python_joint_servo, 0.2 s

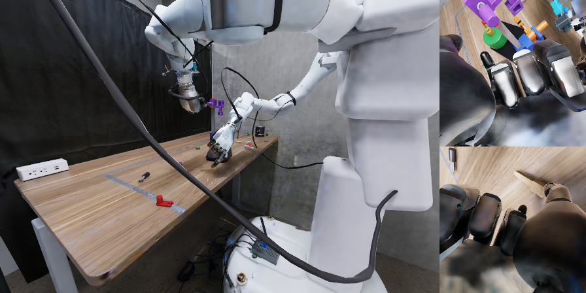R joints -18 -12 -65 -92 -93 47 20, 390 234 42, 46 9 -88, 13 -99 -3, 37, tips -25 -138 245, -24 -188 246, -5 -143 145, 21 -138 143, 37 -147 131. L joints 4 69 43 -95 -141 74 40, 525 165 298, 14 -99 -10, -9 8 -99, 30, tips -43 146 231, -43 187 229, -20 155 132, 0 156 130, 15 166 116. Camera 20 779 294, 52 -82 -26, -84 -54 0
right.servo_j([-0.317, -0.202, -1.137, -1.606, -1.617, 0.817, 0.347])
right.gripper.move(0.037)
right.move_thumb(-0.025, -0.138, 0.245)
right.move_index(-0.024, -0.188, 0.246)
right.move_middle(-0.005, -0.143, 0.145)
right.move_ring(0.021, -0.138, 0.143)
right.move_little(0.037, -0.147, 0.131)
left.servo_j([0.071, 1.207, 0.757, -1.653, -2.456, 1.296, 0.697])
left.gripper.move(0.030)
left.move_thumb(-0.043, 0.146, 0.231)
left.move_index(-0.043, 0.187, 0.229)
left.move_middle(-0.020, 0.155, 0.132)
left.move_ring(0.000, 0.156, 0.130)
left.move_little(0.015, 0.166, 0.116)

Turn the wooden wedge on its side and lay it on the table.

right.servo_j([-0.308, -0.194, -1.152, -1.562, -1.645, 0.802, 0.303])
right.gripper.move(0.036)
right.move_middle(-0.005, -0.142, 0.145)
left.gripper.move(0.032)
left.move_thumb(-0.043, 0.147, 0.231)
left.move_index(-0.042, 0.186, 0.229)
